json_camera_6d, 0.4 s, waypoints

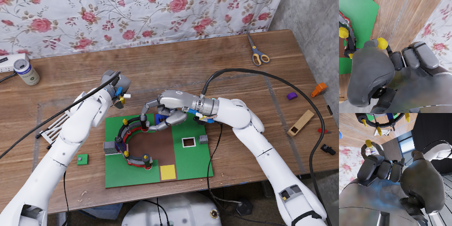R -68 32 835, -71 62 33, 63 77 -9, 27, tips -67 -146 225, -64 -182 227, -24 -140 128, -9 -151 127, 10 -155 115. L -180 -47 1000, -27 44 86, 0 -89 46, 26, tips -66 155 207, -66 190 208, -31 151 116, -11 156 108, 6 158 101. Camera 1037, 0 -45 -89
{"right": {"position": [-0.068, 0.032, 0.835], "rotation": [0.308, -0.143, 0.941, 0.630, 0.771, -0.089], "gripper": 0.027, "thumb": [-0.067, -0.146, 0.225], "index": [-0.064, -0.182, 0.227], "middle": [-0.024, -0.140, 0.128], "ring": [-0.009, -0.151, 0.127], "little": [0.010, -0.155, 0.115]}, "left": {"position": [-0.180, -0.047, 1.000], "rotation": [-0.962, -0.123, -0.243, -0.002, -0.890, 0.457], "gripper": 0.026, "thumb": [-0.066, 0.155, 0.207], "index": [-0.066, 0.190, 0.208], "middle": [-0.031, 0.151, 0.116], "ring": [-0.011, 0.156, 0.108], "little": [0.006, 0.158, 0.101]}}

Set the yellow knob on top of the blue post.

{"right": {"position": [-0.068, 0.032, 0.834], "rotation": [0.307, -0.144, 0.941, 0.631, 0.771, -0.087], "gripper": 0.030, "thumb": [-0.067, -0.147, 0.225], "index": [-0.064, -0.182, 0.227], "middle": [-0.024, -0.140, 0.128], "ring": [-0.009, -0.151, 0.127], "little": [0.010, -0.155, 0.115]}, "left": {"position": [-0.181, 0.024, 0.913], "rotation": [-0.951, 0.014, -0.308, -0.156, -0.883, 0.442], "gripper": 0.000, "thumb": [-0.066, 0.155, 0.207], "index": [-0.066, 0.190, 0.208], "middle": [-0.031, 0.151, 0.116], "ring": [-0.011, 0.156, 0.108], "little": [0.006, 0.158, 0.101]}}
